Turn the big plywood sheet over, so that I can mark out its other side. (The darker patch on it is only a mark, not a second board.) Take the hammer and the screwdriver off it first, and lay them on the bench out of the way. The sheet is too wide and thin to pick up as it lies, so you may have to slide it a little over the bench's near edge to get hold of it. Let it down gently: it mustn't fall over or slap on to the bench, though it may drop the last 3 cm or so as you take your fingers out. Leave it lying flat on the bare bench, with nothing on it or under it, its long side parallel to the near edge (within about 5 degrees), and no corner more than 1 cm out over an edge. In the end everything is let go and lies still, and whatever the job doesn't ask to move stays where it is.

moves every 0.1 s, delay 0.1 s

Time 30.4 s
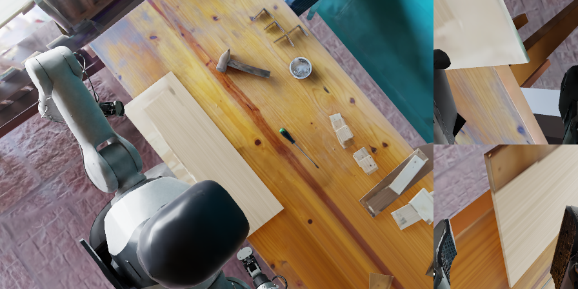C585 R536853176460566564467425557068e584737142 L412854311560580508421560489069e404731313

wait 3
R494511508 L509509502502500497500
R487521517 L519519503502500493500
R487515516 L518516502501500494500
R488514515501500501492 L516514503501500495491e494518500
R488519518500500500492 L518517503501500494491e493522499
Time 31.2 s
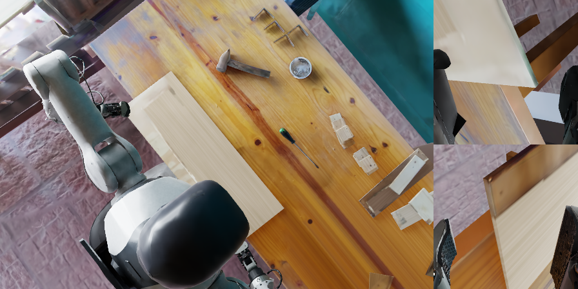C585 R533859181461567563466425557067e585743140 L418860312565576509425566491067e400737312

R489515516500500501476 L515515500500500494477
R491509511501500501480e502515504 L509510500500500496482
R496498505500500504482e503502509 L504497500498500498484
R498487502500500509492 L502486500496500499493
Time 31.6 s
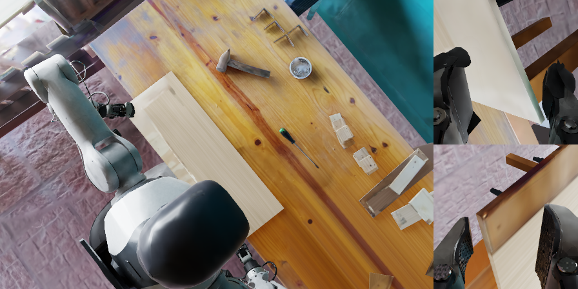C585 R529864186460566564467425557043e585750139 L423865313569571510429570491044e398742312

R502478501501500512488 L502477500494500499488
R503475501501500513491 L504473501494500499491
R504473504501501515484 L506470505494499499485
R505471505501502516488 L506469505493499499490
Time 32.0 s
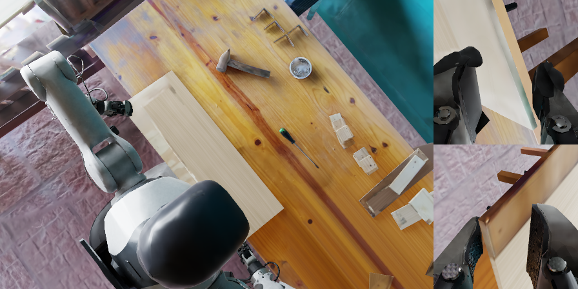C585 R529855187449557564483420557029e586745144 L423857313570572504430569484030e399734311

R506471506501502515483e499485506 L507470505493499499484
R506472506501502515488e498487501 L507471505493499499489
R509472509502504515484 L508472506494498498488
R509473509501505515486 L508473507494498499490
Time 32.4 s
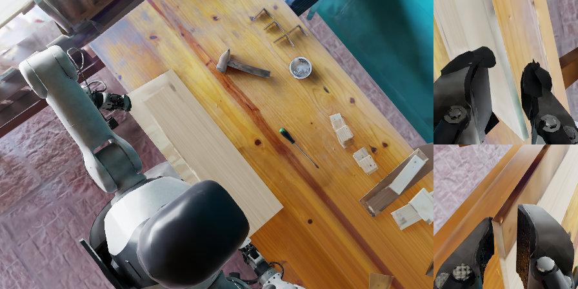C585 R531844189440543567505418557014e586740147 L426845315571570499431569476016e404724311

R508475508501505515488e497493490 L508474507493498499486
R508474508501505515489e495494478 L508474507493498499487e515481498
R506485506501503509490 L504485503496499500489e511489500
R503495503 L499497499499500501490
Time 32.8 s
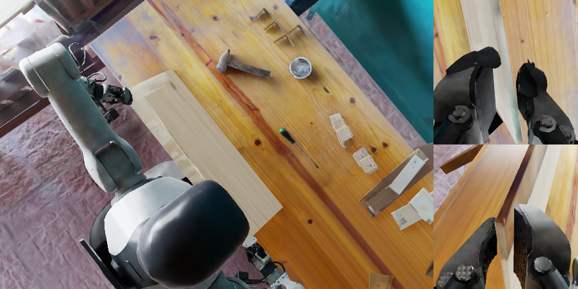C585 R534834192437529572526421555010e585737145 L429834319573568495434568468011e408717310

L498501497499500501491
L498501497499500501491
L498501498
L498501498
L498501498
L498501498
L498500498
L499500499
L499500499
hold
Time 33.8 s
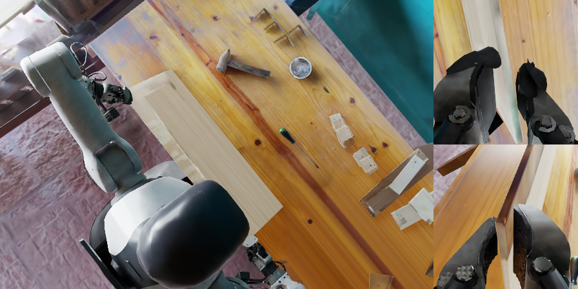C585 R534834192437528572527421555010e585737144 L429834319572569495434567467011e409715310

hold
R502487503499503507491 L501488502496498500491
R504474506497506515491 L502475504493496501491
R504469507496507518492e489489473 L505468507493495500491
R504470507497508518493e488490472 L507467509494495500491
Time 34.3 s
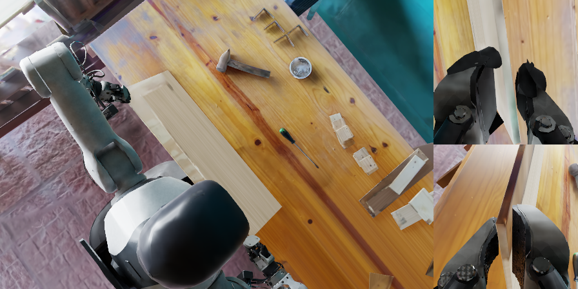C585 R535827194437522574540427556008e584735142 L429828318571570492434563459009e411711308

R505470508497509517493 L506470509494495500492e516480491
R503472507496509517495 L506471509495495500493e518482493
R503473507492505516500 L504474508492497507495
R503475507488501516500 L504475509490499512500
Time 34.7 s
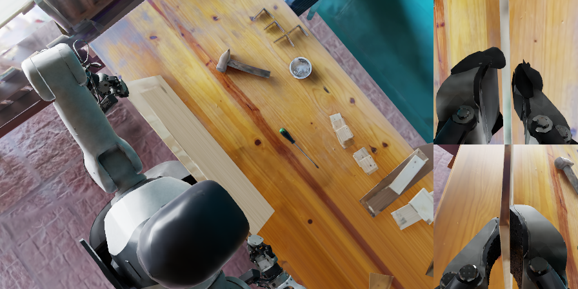C585 R537816197442511581563444553005e580730136 L430816321570571489436555447006e418703304

R504478508487500515500 L507477511489500514500
R505480508488500515496 L508479512489501514496e539486495
R506483510488501515496e492483504 L509482513489501514496
R507486511489503514496e492487499 L509485514489501514496
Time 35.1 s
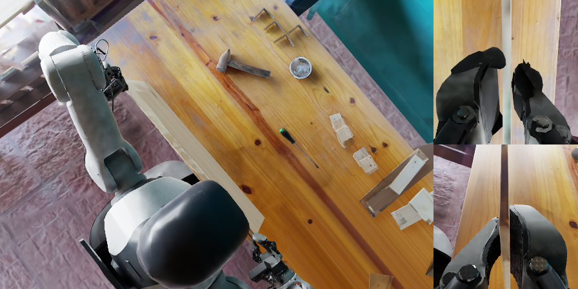C585 R539808200440513579574472561005e578721141 L431808323554580476428529437005e431696302

R510490514489504514496 L512489516490502514496
R511494514489504514496 L513492517489502514496e521504504
R514499516489504514496e500499501 L515497517489502514496e516508508
R514502515489504513495e501503497 L517500517490502512496
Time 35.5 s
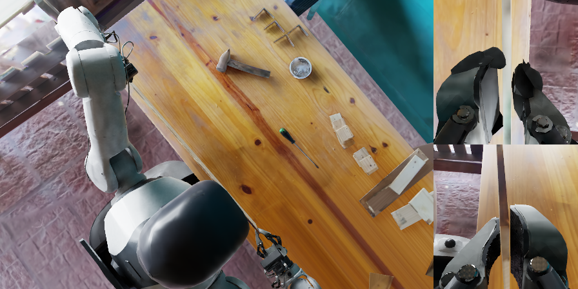C585 R543805206442514580581499559006e576717143 L434804328536585460425501434005e443697303

R511502511493503507495 L514501513494502507496
R509502508496502504495 L511502510496502505496
R509504507496502505495 L510503508497501504496e494504505
R509504507496502504495e502506493 L511503509497501503496e489503504
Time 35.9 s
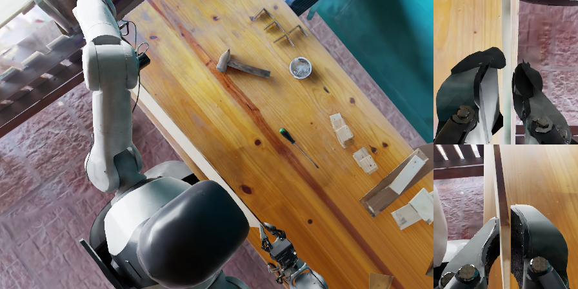C585 R547806210443515581582514556007e577718143 L438804332525584451426484435005e448701307

R507503506497501503495e500506490 L511502509498501501496
R507502505498501503495 L511501508499501501496
R506503505497501503495 L509501506499501502496
R506503505497502503495 L508501506498501502496e491503504
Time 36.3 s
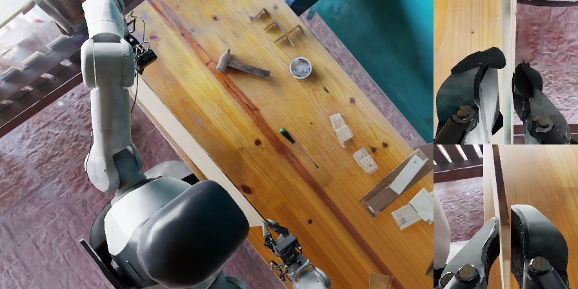C585 R549807212443516580582521554007e577720141 L440805334521583448427478436005e446703309

R505502505497501502494e501503498 L508501507498502502496e486503504
R504501503e500503495 L509501506
R503500502 L507499505
L505499503
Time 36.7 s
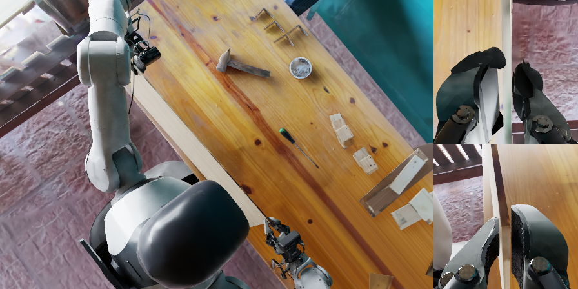C585 R551808213443517580582525552007e578721141 L441806335517582445427473437005e444705310

L504499502
L504499502
L504499502
L504499502
L503499501
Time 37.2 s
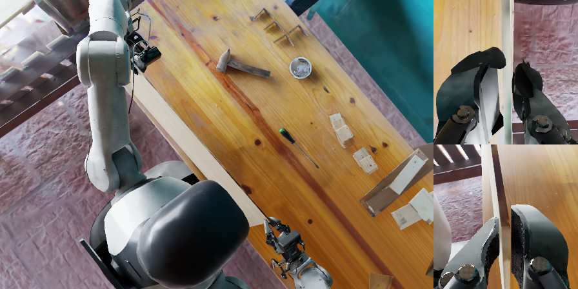C585 R551808213443517580582525552007e578721141 L442806336517582445427473437005e444705310

hold
hold
hold
hold
L500500500500500500526
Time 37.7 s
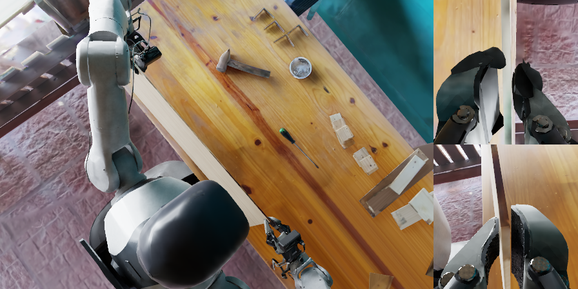C585 R551808213443518580582525552007e578721141 L442806336518582446426474437005e444705310

L500500500500500500526
L500500500500500500520
hold
hold
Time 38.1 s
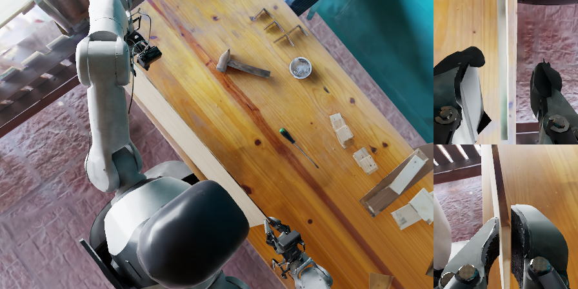C585 R551808213443518580582525552007e578721141 L442806336518582446426474437030e444704310

hold
hold
L497488508502500497530
L494476516504500494530
L494480516504499496519
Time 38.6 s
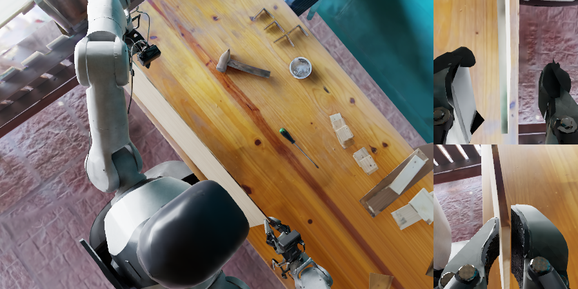C585 R551808213443518580582525552007e578721141 L442803338520582447425478437048e442704309

R511505509495504505494 L493480514505499495500e475492493
R522510519489507510494 L492476515506500492500e467491491
R516508514492504506494 L497482513505499493500
R515511513492503505494 L495483512506499493500
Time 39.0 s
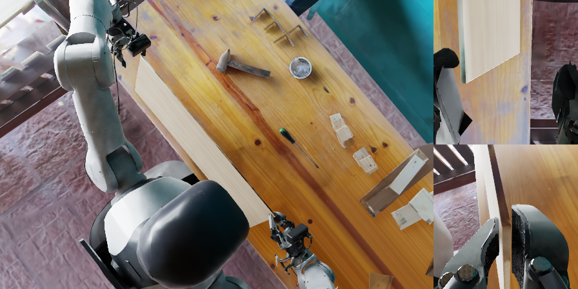C585 R556810218447519583582536544008e579721145 L440794343527583452424488436059e433701307

R520517517488505509493 L492479512508500490500
R515513513491504505493 L494484510506500492500
R513515511491503505493 L500494505502499496500
R518520515487504509492 L502499501
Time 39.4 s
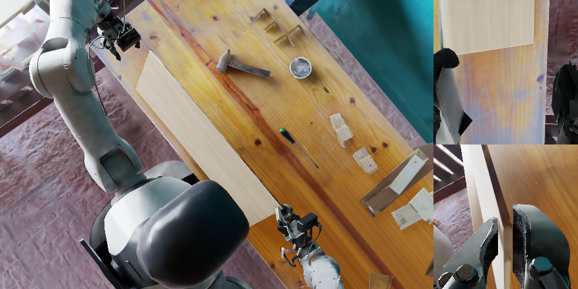C585 R563814223450525583581549534009e581722153 L437788347535584458424500435059e423700303

R514516512490502505492
R512518511491501505492
R515524513487502509491
R512520510490501506491
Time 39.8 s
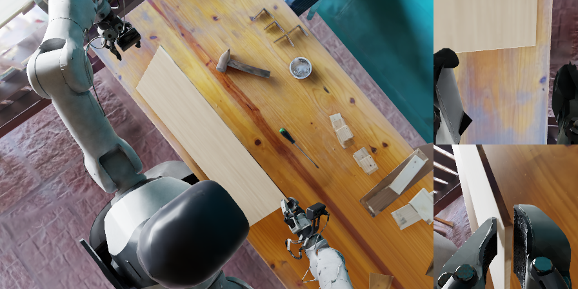C585 R569820229451531582576562521011e582725162 L437788347536584459424501435059e421700303

R511522509491499507491
R513528511488499511490 Le492502498
R513519511491500510490e513549435 Le491502498
R516524512489501513490e510554456 L502499501
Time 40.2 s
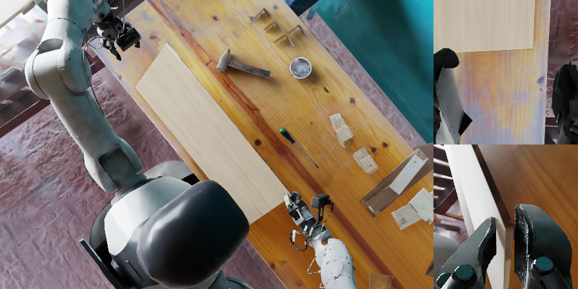C585 R573828233449537578570570512012e585733160 L437788347536584458424500435059e420700303

R518529512487501515490e508554481
R515523509490501512490e505541494
R513527508490501512490e504535512
R511532508488501512490
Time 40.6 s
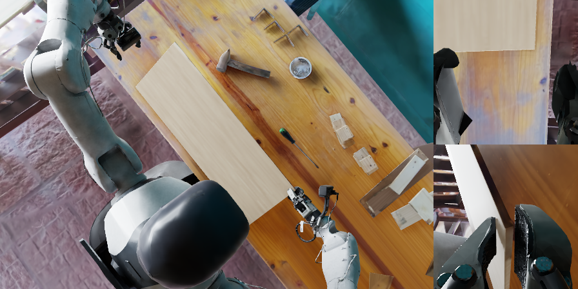C585 R578837237444540573558581500012e588748153 L438788347536584459424501435059e419700303

R506524506492500507490
R504522504492499506490e499525510
R503523502491499507490e498530506 Le493502499
R503523502492499507490 Le492502499
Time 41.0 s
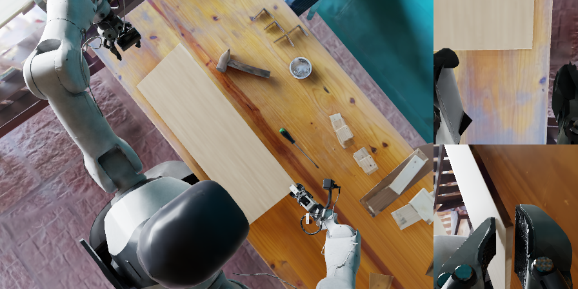C585 R581846239440541568547587489012e588758160 L437788347536584459424500435059e419700303

R501516501494499504490
R500513500494499503490
R500512500492499504490e497517500
R500513500492499504490e497518499
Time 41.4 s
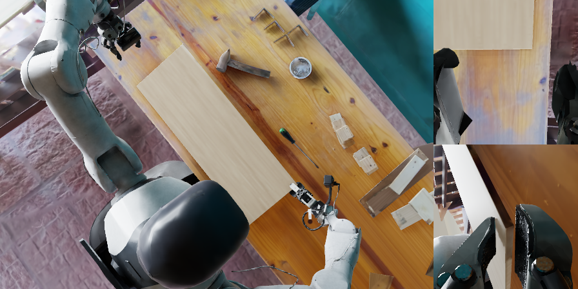C585 R582852240437543564541589480013e588765163 L438788347536584459424501435059e417701302

R499509500495500503490
R499506499497500502490
R499505499497499502490
R499507499495499502490
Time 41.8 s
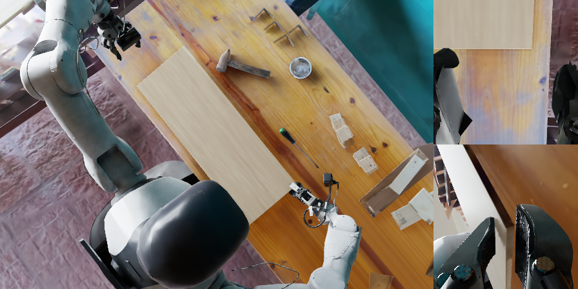C585 R583855240435545561537589474013e587770163 L438788347536584459424500435059e417701302

R499508499494499502490
R498508499495499502490e497511502
R498506499497499501490e498509499
R498503499
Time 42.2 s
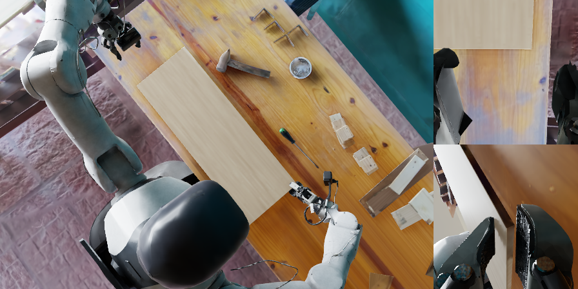C585 R583858241434547558535588468013e586772165 L438788347536584459424500435059e417701302

R498501498
R499501498
R499501498
R498500498
R498500499
R499500499
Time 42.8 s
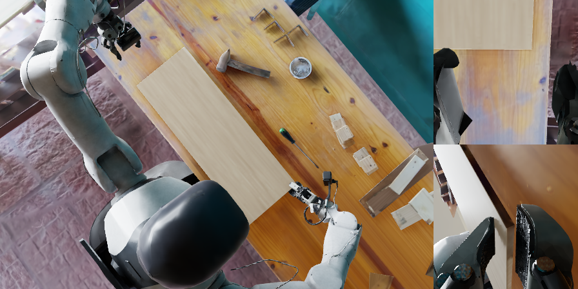C585 R583858240434547558535588468013e586773165 L438788347536584459424500435059e417701302

hold
hold
hold
R500500499500500500514
R500500499500500500512
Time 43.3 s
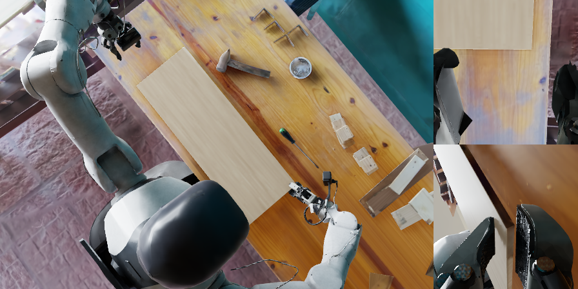C585 R583858240434548558535588468014e586773165 L438788347536584459424500435059e417701302

R502500499500500501520
R503500498500500501512
R506500497501501500507
R507499496
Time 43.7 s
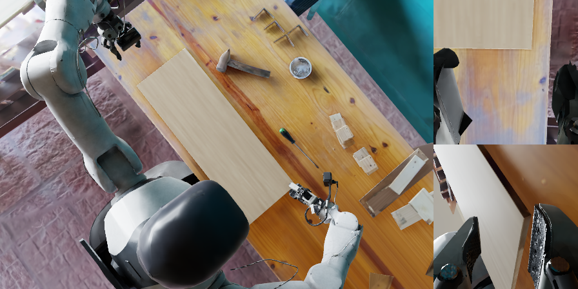C585 R583858239433547557535588467034e586773165 L438788347536584459424500435059e417701302

R510500493
R512500492
R513500489
R515498487
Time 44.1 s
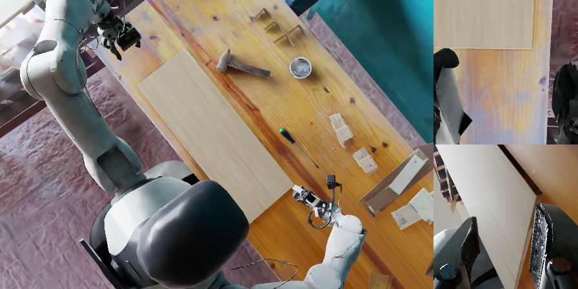C585 R587858236433547558535588468035e585774164 L438788347536584459424500435059e417701302

R511480484
R506462481e507474461
R499450483500500500518e505467453
R494447489502501500518
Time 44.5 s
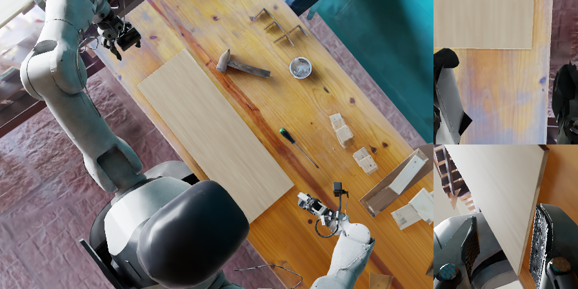C585 R590849229433548557534588466038e587768155 L438788347536584459424500435059e417701302

R489447490502500500529
R488449488501500500520
R493469493501500500512
R498489498
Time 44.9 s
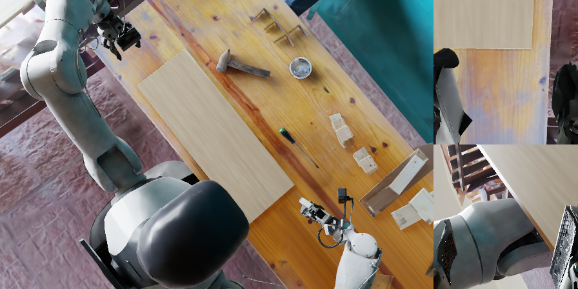C585 R586829225433547557534588468069e586758140 L438788347536584459424500435059e417701302

hold
hold
hold
hold
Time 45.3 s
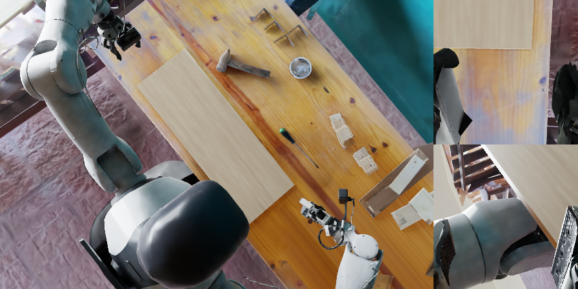C585 R586828225433547558535588468070e585756139 L438788347536584459424500435059e417701302

hold
hold
hold
hold
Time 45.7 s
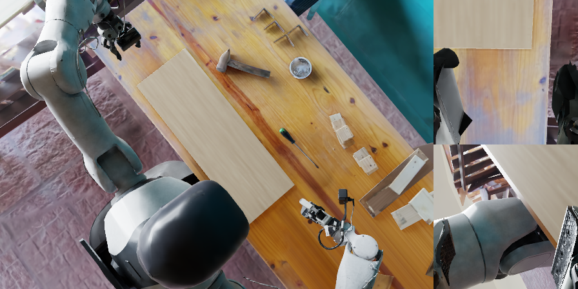C585 R586828224433547558534588468070e585756139 L438788347536584459424500435059e417701302

hold
hold
hold
hold
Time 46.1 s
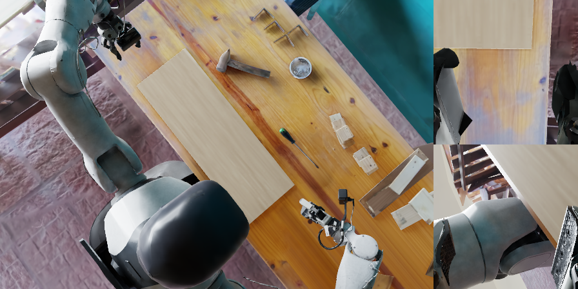C585 R586828224433547558534588468070e585756139 L438788347536584459424500435059e417701302

done
